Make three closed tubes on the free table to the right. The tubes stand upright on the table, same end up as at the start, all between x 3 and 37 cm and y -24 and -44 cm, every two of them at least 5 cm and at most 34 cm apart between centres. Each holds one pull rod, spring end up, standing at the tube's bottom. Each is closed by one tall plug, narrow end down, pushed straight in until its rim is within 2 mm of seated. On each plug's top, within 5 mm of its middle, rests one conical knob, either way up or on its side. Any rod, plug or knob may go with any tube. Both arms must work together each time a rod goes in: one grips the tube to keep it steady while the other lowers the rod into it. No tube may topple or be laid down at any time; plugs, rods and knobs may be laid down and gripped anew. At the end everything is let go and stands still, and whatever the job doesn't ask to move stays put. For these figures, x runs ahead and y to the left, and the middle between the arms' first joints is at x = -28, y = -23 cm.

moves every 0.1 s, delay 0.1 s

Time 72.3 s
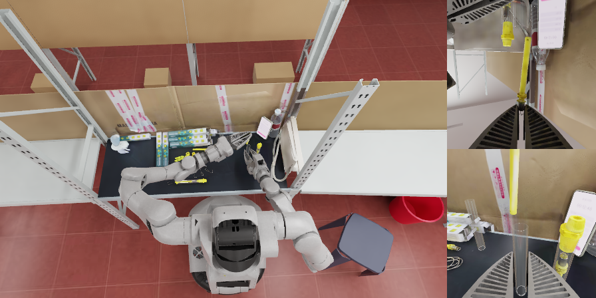C562 R536840429473544586596501529020e587794275 L537792428588491547453501588008e411747356

L501499498
hold
hold
hold
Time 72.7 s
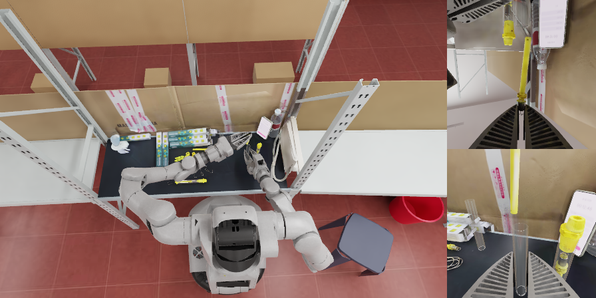C562 R536840429473544586596501529020e587794275 L537791427588491546453501588008e412748356

hold
L500502501498500497500
L500505502495500494500
L499509501495500494500
L500511500495500495500
L500512501497500497500
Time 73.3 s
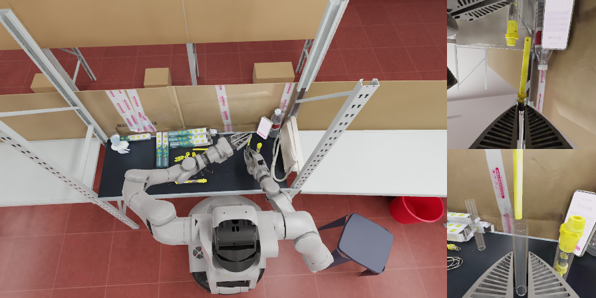C562 R536840429473544586596501529020e587794275 L537793428587487547454508588008e414751355

L500513500
L500522501
L500529501
L500523499
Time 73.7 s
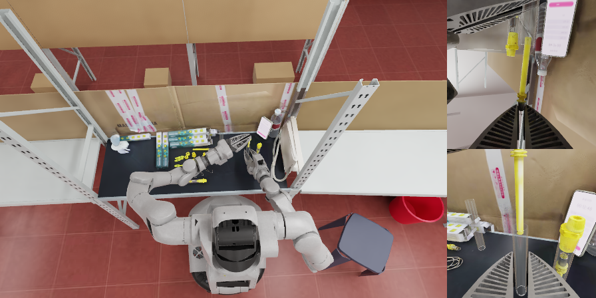C562 R536840429473544586596501529020e587794275 L537800428587486546454510589008e418756355

L501519499
L500518501
L500519500
L500515500
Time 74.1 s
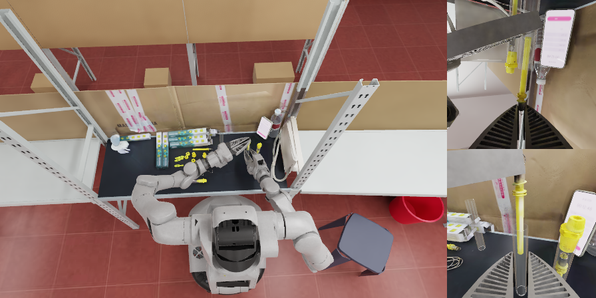C562 R536840429473544586596501529020e587794275 L537807428587486546455510589008e422762354

L500512501
L500508501
L500507500
L500506501
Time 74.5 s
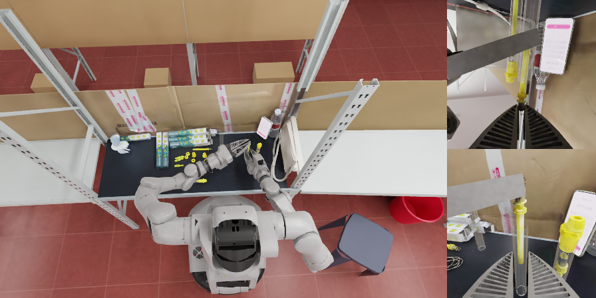C562 R536840429473544586596501529020e587794275 L537812428587486546455510589008e426765353

L500506501
L500506501
L499506501
L499505501
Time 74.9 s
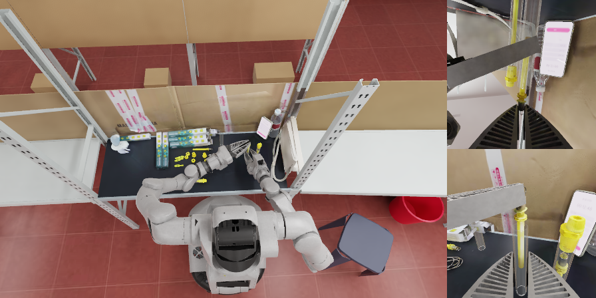C562 R536840429473544586596501529020e587794275 L537814428587486546455510589008e427767353

L499503501
hold
hold
L499500502
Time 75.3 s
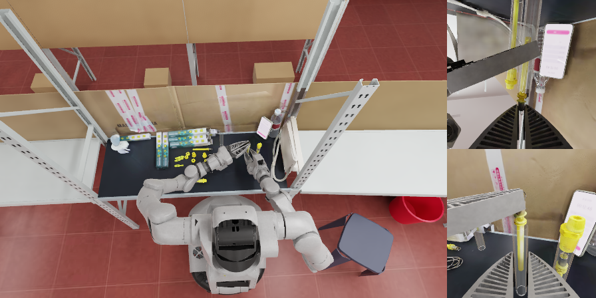C562 R536840429473544586596501529020e587794275 L537815428587486546455510589008e428768352

L499500502
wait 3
L500501500
L500502501
L500503501
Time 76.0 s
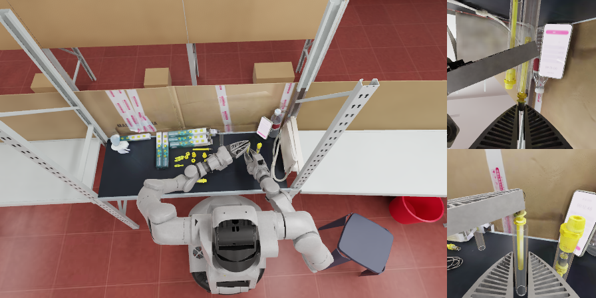C562 R536840429473544586596501529020e587794274 L537815428587486547454510588008e428768352

L500504500
L501505499
L501505500
L500506500
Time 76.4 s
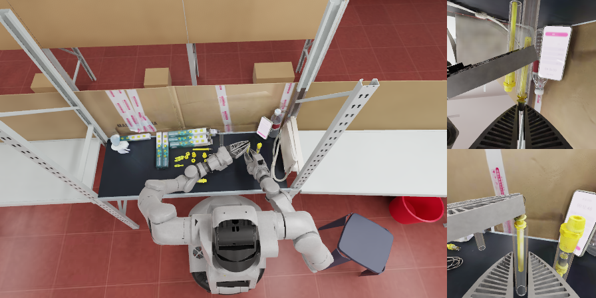C562 R536840429473544586596501529020e587794274 L537817428587486547454510588008e430769352

L500506500
L500505499
L501504499
L500505500
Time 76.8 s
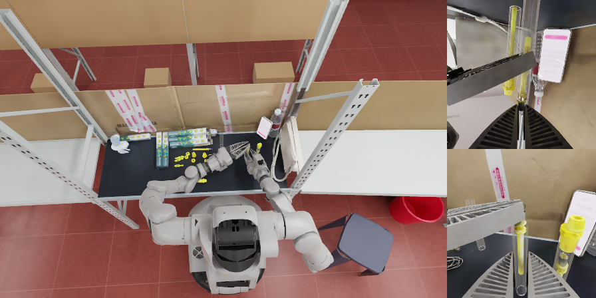C562 R536840429473544586596501529020e587794274 L537819428587486547454510588008e431771351

L500506500
L501505499
L501503499
hold
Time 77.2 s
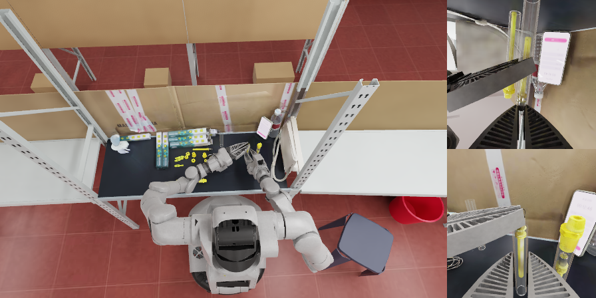C562 R536840429473544586596501529020e587794274 L537820428587486547454510588008e433772351

hold
hold
hold
L500500500500500500513
L500500500500500500513
